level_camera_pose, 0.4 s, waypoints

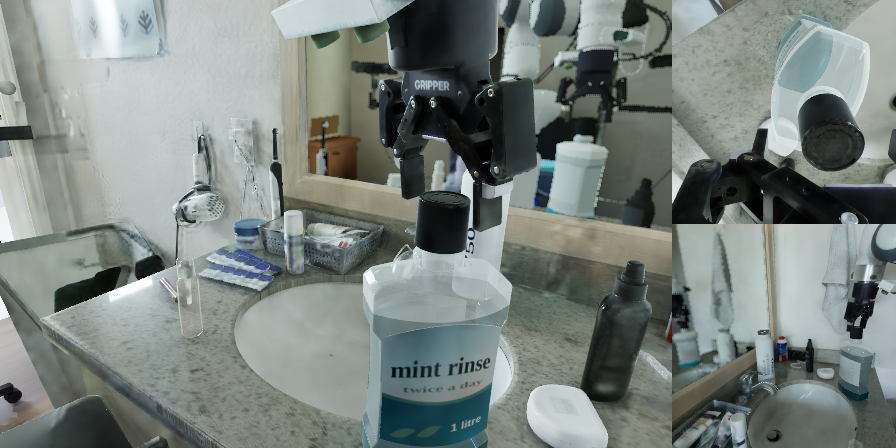R 90 107 339, 12 99 6, -43 0 90, 87. Camera 363, 0 33 94, 100 0 0
R523527335512599506457500590087

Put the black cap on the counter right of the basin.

R522530335512599507457499590048
